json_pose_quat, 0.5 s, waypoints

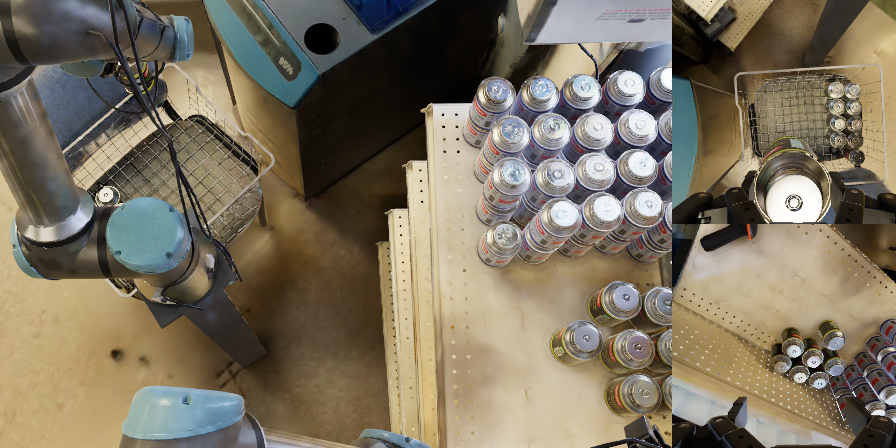R 373 -358 398, 46 4 -89, 0 100 5, 88. L 138 743 -63, 0 0 -100, -99 -12 0, 65. Camera 57 -122 1312, 16 24 -96, 82 -57 0
{"right": {"position": [0.373, -0.358, 0.398], "rotation": [0.234, 0.006, 0.972, 0.023], "gripper": 0.088}, "left": {"position": [0.138, 0.743, -0.063], "rotation": [0.001, 0.747, -0.665, 0.001], "gripper": 0.065}}

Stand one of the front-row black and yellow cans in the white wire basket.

{"left": {"position": [0.158, 0.790, -0.265], "rotation": [0.000, 0.747, -0.665, 0.001], "gripper": 0.050}}
